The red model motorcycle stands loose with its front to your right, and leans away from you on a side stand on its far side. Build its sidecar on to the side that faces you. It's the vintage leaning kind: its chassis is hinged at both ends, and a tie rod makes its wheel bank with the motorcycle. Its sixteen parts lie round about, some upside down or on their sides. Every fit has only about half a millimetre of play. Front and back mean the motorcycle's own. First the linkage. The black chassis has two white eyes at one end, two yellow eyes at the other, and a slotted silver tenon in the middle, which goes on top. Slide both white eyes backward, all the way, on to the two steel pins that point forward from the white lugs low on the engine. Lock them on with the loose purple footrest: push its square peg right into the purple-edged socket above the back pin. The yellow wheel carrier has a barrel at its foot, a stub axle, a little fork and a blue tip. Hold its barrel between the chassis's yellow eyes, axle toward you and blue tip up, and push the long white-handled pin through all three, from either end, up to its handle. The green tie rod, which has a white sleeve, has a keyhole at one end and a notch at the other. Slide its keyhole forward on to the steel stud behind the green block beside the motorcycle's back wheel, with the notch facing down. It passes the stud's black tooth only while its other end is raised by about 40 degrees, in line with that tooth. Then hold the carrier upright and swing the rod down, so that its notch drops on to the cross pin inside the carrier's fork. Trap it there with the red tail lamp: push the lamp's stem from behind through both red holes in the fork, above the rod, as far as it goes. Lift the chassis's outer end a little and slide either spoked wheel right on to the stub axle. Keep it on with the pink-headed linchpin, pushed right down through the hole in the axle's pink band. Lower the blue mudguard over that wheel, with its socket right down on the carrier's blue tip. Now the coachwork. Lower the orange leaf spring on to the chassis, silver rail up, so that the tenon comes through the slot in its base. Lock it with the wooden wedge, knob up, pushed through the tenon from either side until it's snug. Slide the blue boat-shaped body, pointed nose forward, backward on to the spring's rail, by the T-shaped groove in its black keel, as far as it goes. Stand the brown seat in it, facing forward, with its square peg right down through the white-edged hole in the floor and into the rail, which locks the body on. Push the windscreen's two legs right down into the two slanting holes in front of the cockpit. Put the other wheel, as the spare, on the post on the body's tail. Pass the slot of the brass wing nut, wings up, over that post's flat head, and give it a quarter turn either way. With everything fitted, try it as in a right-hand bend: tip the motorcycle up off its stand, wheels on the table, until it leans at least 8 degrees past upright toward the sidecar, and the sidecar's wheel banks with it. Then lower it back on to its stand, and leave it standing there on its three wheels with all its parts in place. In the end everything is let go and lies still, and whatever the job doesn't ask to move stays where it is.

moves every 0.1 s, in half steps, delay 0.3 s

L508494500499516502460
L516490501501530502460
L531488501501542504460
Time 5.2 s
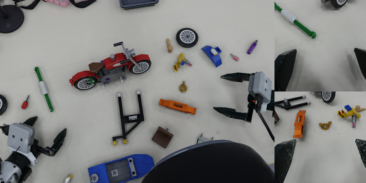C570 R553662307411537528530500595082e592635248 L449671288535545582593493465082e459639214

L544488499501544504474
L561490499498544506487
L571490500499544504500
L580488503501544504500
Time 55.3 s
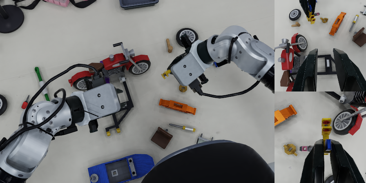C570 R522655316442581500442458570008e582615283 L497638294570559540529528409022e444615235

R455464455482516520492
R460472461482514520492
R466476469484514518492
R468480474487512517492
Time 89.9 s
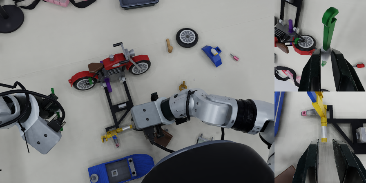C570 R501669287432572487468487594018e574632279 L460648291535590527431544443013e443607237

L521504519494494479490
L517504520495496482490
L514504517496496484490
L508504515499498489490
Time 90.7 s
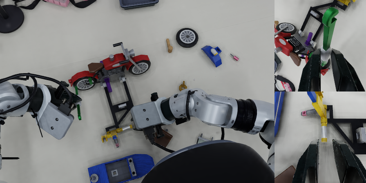C570 R501669287432572487468487594018e574632279 L471651295557579521448555435013e446613244

L503500509
L503498505
L503496503
L503496503
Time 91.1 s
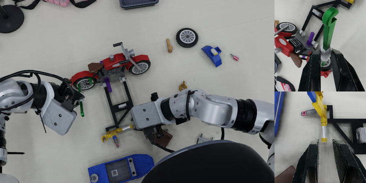C570 R501669287432572487468487594018e574632279 L471652297558579521448555434013e447614247

L501496502
L501496502
L501496502
L501496502
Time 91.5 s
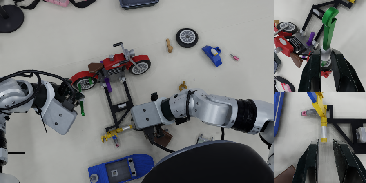C570 R501669287432572487468487594018e574632279 L472652298558579521449555434013e448614247

L501496502
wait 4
R499484496504498516500
R498468493508494530500
R493458488511492541500
R487454488514490544500
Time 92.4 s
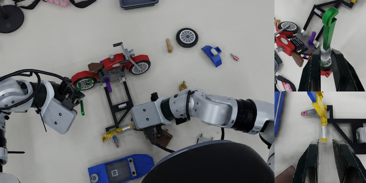C570 R501669287431571486468487594018e575632278 L472652298558579522449556435013e448614247

R486462483515490542500
R485466481516488543500
R485480481515490540500
R486488483512490535500
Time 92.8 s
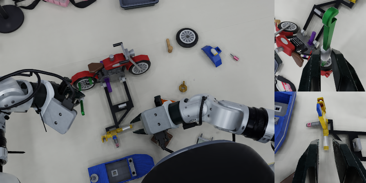C570 R500663284418555486468477592018e580633273 L472652298558579522449556435013e448614247

R488494486510492528500
R489502486508492523500
R490508484506492521500
R493510489502494513500
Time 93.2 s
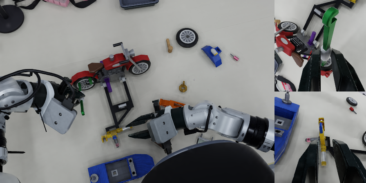C570 R497660281408536484470462588018e582636268 L472652298558579522449556435013e448614247

R495512490502496509500
R495512490500496506500
R495510490500498506500
R500508494
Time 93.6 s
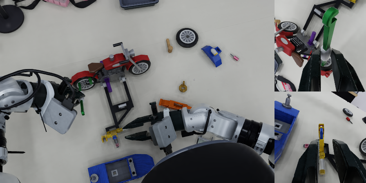C570 R496660280405526482472456585018e580639267 L472652298558579522449556435013e448614247

R500506494
R500504494
R500504494
R500504494
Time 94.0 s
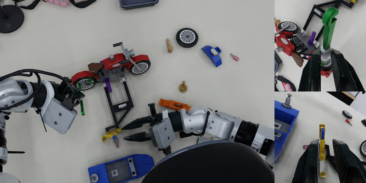C570 R495661279404524482473454585018e579640266 L472652298558579522449556435013e448614247

R500504494
R501502496
hold
hold
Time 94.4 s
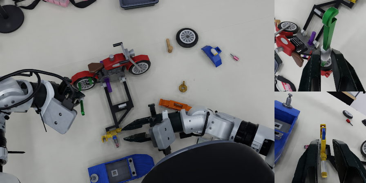C570 R495661279405524482473454585018e578640266 L472652298558579522449556435013e448614247

hold
L502502501
L503504503499502502490
L505504504
L501504502
L500504500
L502502501
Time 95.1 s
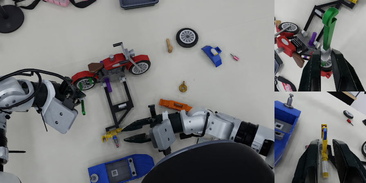C570 R495661279405524482473455585018e579640266 L472652298558578521449556435013e448614247

L504502501
L504502501
hold
L502502501
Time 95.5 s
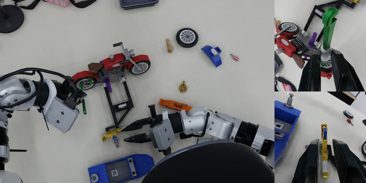C570 R495661279405524482472455585018e579640266 L473652299558579521448555435013e448614248

L504502501
L504500501
L504500501
L504500501
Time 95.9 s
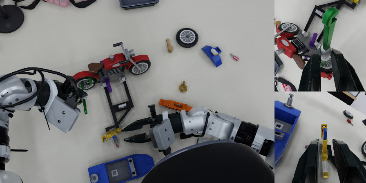C570 R495661279405524482472455585018e579640266 L473652299558579521448555435013e448614248

L504500501
L506500502
L504500501
hold
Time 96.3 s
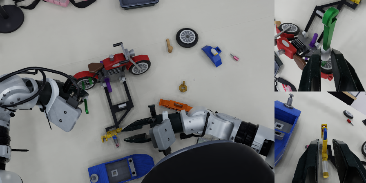C570 R495661279405524482472455585018e579640266 L474652299558579521448555435013e448614248

hold
hold
L506500502
L510500503
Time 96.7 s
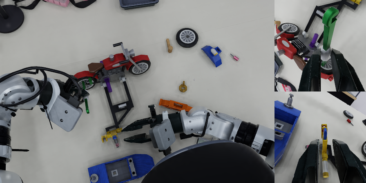C570 R495661279405524482472455585018e579640266 L474652299557579521448555434013e448614248

L511500503
L511500503
L511500503
L511500503
L508500502
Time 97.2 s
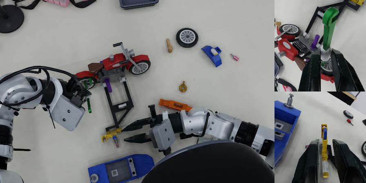C570 R495661279405524482472455585018e579640266 L475652300557579521448555435013e448614248

L504500501
hold
hold
R488502498
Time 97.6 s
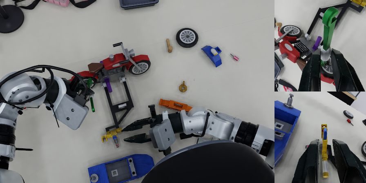C570 R495661279405524482472455585018e578640266 L477652300557579521448555435013e448614248

R480504496501500498500
R482506497
R485508500
R484506499
R482506499
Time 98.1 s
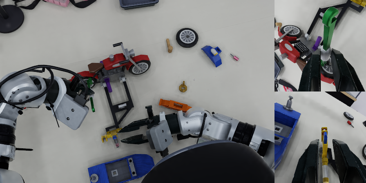C570 R493661278405523481472455585018e577641266 L477652300557579521448555435013e448614248

R484508499
R484506499
R484506499
R489506501
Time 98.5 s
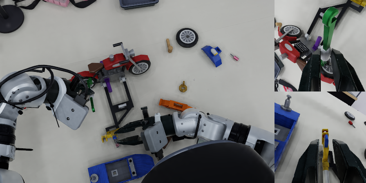C570 R490662277405524481472455585018e575641267 L477652300557579521448555435013e448614248

R496504501
hold
hold
R497500503
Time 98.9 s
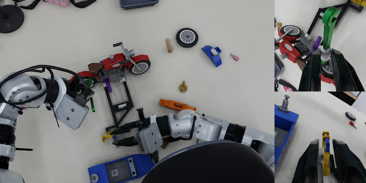C570 R488663277405524481472455585018e573642267 L477652300557579521448555435013e448614248

R497502503
R497502503
hold
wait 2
R498498499
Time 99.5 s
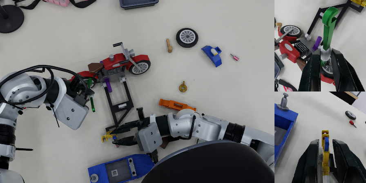C570 R488663277405524482472455585018e573642267 L477652300557579521448555435013e448615248

R499496498
hold
hold
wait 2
R500500500502500501481
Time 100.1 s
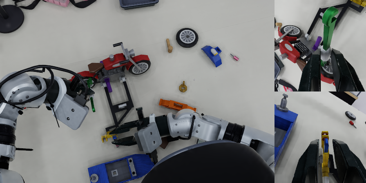C570 R488663277405524482472455585018e573642267 L477652300557579521448555435013e448615248

R502500501500500500481
R502500501500500500493
R502500501500500500495
hold
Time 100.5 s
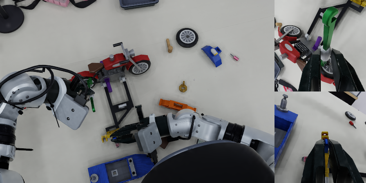C570 R488663277405524482472455585005e573642267 L477652300557579521448555435013e448615248

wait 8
R499498504489500497496 L501504496511500505490
R498496508479500494496 L502510492520500508490
R496494513469500491496 L500514492529500513490
R493494515466500490495 L500516492531502516490
R493494515466502490495 L498516493533500516490
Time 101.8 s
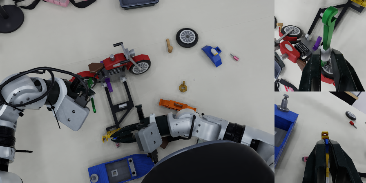C570 R488663277405525481471457585005e573642267 L477653300557579524448557436013e448615246

R493494515466502490495 L497518495533500516490
R495496515466502490495 L499518496533500516490
R495498515466502490495 L497518497533502516490
R495498515467502492495 L497516497531500516490
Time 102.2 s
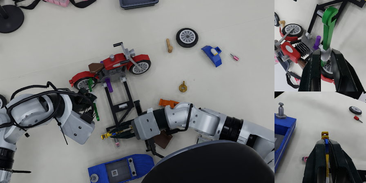C570 R487662279407527476469475592005e571641270 L478656298552576538445565447013e445616238

R495498515469500491495 L496516499529500515490
R497498511475500493495 L496512499521500513490
R497498511475500493495 L494512498521502513490
R495500511473502492495 L494514498524502511490
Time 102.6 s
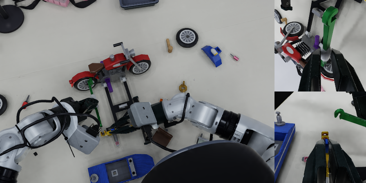C570 R487661282408527471468494595005e569641272 L478659297547571552441569459013e444618232

R495500511477502493495 L496512501522500511490
R498500508487502496495 L496508501512500508490
R499498504494500500495 L496504501505500506490
L496502499
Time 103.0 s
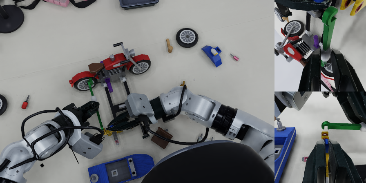C570 R486661283409527467468509594005e567640274 L478661297544566561437571469013e444620228

L496502499
L496502499
L496502499
hold
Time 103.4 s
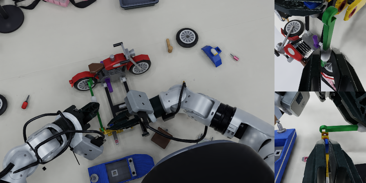C570 R486661284410526466468512594005e566640274 L478661297543565563436571471013e445621227

hold
hold
hold
hold
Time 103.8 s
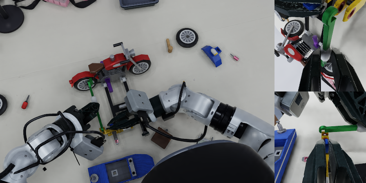C570 R486661284410526466468513594005e566640274 L478661297543565563435571472013e445621226

hold
L498500499502500501490
R500500500 L500502500
L500504500506502502490
L500506500510502503490
L502506501510500503490
L502506501510500503490
L502506501510500503490
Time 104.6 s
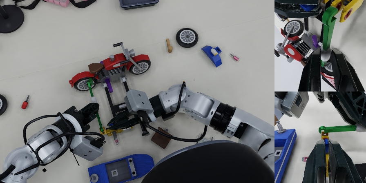C570 R486661284410526466468513594005e566640274 L478662297543563564435571474013e445621226

L502506501511500503490
L502506501511500503490
L501506502511500503490
L501506502511502503490
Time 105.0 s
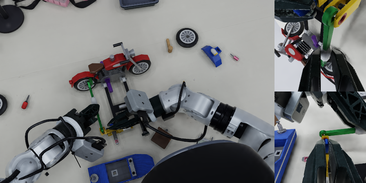C570 R486661284410526466468513594005e566640274 L478663297542560568433571478013e445622224

L502506501510502503490
L502506501510500503490
L502506501508500502490
L502504501
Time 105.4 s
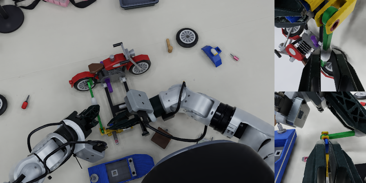C570 R486661284410526466468513594005e566640274 L478664297541557571432571482013e446623223

hold
hold
hold
R500500500500500500514 L502502501500500500514
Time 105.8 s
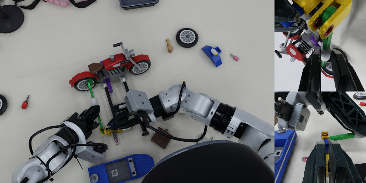C570 R486661284410526466468513594005e566640274 L478664297540555573431571485013e446624222

R500500500500500500510 L502502501500500500511
R500500500500500500507 L502502499500500500508
hold
hold
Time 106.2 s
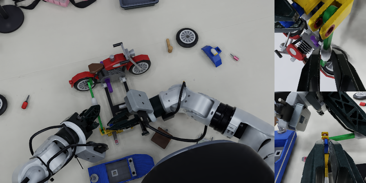C570 R486661284410526466468513594010e566640274 L478664297540554574431571485019e446624222

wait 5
R526492510 L488484478
R555486519 L475468457
R546484514 L480466469
R516482503 L495468494503496490500
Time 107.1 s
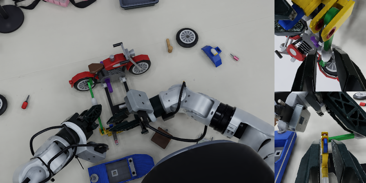C570 R487661284410526466469513594014e567640274 L478665297540555574431570485023e446624221

R499488498 L502476507502490486500
R499494498 L497482503496486484500
R499496498 L493484502494486486500
R498496499 L489482503493482481500
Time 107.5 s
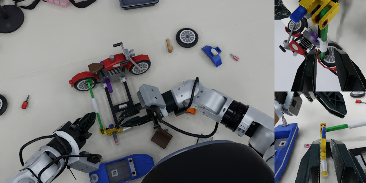C570 R493660286410527467469513594014e571638274 L475661291540555574432571484023e444618217

R498496499 L487480502491476474500
L482478503488472469500
L475476505489470467500
L472482504487470467500
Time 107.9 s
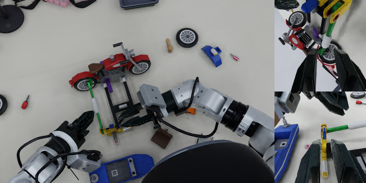C570 R493660286410526466469513594014e571638274 L475659291539554575441577475023e444617216

L467484505488468465500
L463486504488468465500
L457488504487468467500
L455490505489468467500
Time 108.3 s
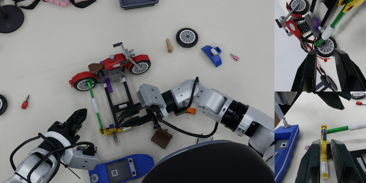C570 R493659286409526466468513594014e571638274 L472656291536553577462584461023e444615214

L452492507489468467500
L453496505488468465500
L449498503487470467500
L447500503487470467500
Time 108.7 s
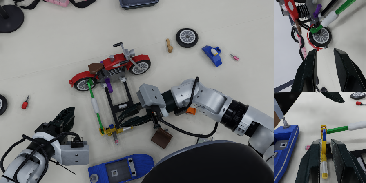C570 R493659286409526466468513594014e571638274 L466655291532552579488585449023e444613213

L444502504487468467500
L444504504488468465500
L444504504488468465500
L446504507489468466500
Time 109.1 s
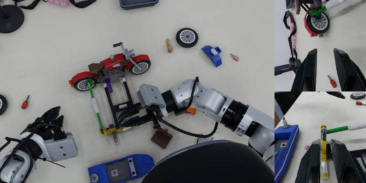C570 R493659286409526466468513594014e571638274 L458656291529553580514580442023e444613212

L444504506489468467500
L444506506489468466500
L444508506487468467500
L446510507487468467500
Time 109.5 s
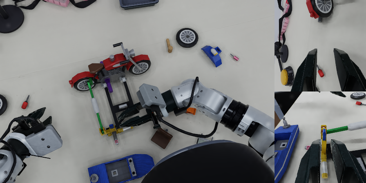C570 R493659286409526466468513594014e571638274 L450658291525554580540570440023e445614213

L446514505487466467500
L447516503487466467500
L449516503487466467500
L450514506487466467500
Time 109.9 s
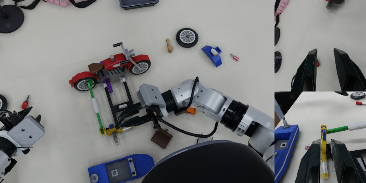C570 R493659286409526466468513594014e571638274 L442660292522556580563555445023e445617215

L455516505487468467500
L459516504487468467500
L463518504487468467500
L474512503490476476500
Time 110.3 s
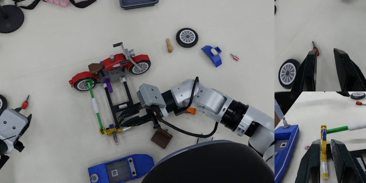C570 R493659286409526466468513594014e571638274 L435663293519558579581536455023e445620218

L476510503490478478500
L478510504492478479500
L480508504492478479500
L484510504493482483500
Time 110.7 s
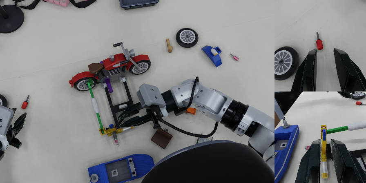C570 R493659286409526466468513594014e571638274 L431666294517561578592518466023e445623221

L488510507494486486500
L489510507496486486500
L488510505495486488500
L491504503498490493500
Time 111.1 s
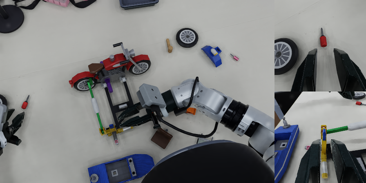C570 R493659286409526466468513594014e571638274 L429668295516563576597506475023e446624224

L491500503499494498500
L493496502
L493494502
L495494503
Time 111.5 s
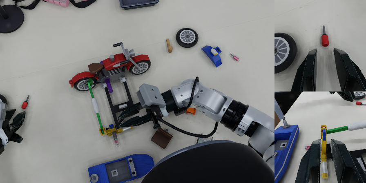C570 R493659286409526466468513594014e571638274 L429670296515564575598499481023e446625226

L495494503
L495494503
L495494503
L496496501
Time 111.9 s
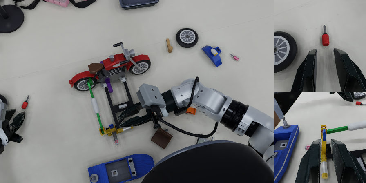C570 R493659286409526466468513594014e571638274 L428671296515564575598498481023e446625226

hold
hold
hold
L505506506
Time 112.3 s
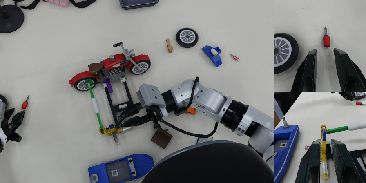C570 R493659286409526466468513594014e571638274 L428670296515564576598499482023e446625226

L511512514500496500500
L509510511
L509514511
L509512513
L504514514
L505514512
L507514512
